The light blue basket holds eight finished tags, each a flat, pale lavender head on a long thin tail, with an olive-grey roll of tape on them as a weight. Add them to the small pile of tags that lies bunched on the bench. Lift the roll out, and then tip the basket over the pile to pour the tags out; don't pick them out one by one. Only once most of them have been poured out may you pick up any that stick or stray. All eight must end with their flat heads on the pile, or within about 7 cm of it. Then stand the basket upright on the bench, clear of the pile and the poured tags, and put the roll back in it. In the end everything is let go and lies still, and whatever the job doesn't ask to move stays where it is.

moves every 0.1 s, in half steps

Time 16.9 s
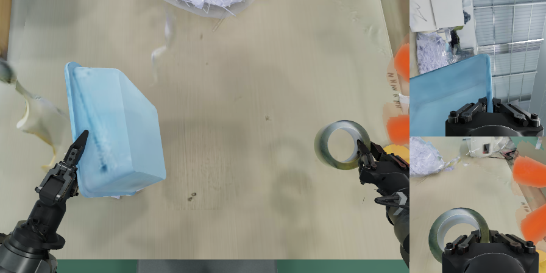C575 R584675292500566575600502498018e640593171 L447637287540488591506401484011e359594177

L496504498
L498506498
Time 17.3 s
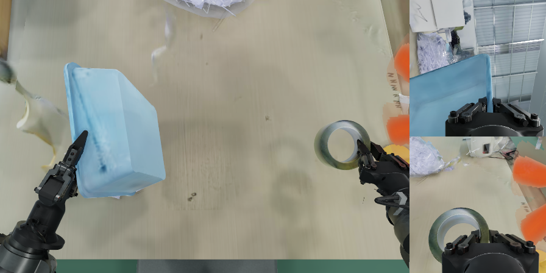C575 R584675292500566575600502498018e640593171 L447638287539488591506401485011e359594177

hold
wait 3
L508500503500500504491
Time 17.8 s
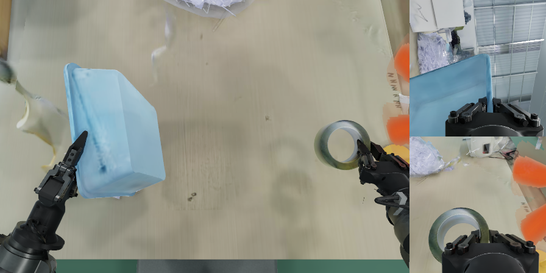C575 R584675292500566575600502498018e640593171 L447638287539489591507401485011e359594177

L518500503499502510491
L540496507501508520491
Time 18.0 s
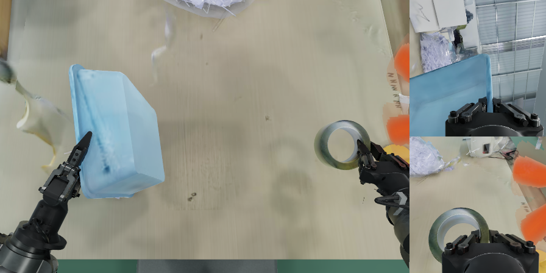C575 R584675292500566575600502498018e640593171 L448639287540491591510402486011e359594177

L555494512500510526491
L563492514500510528491
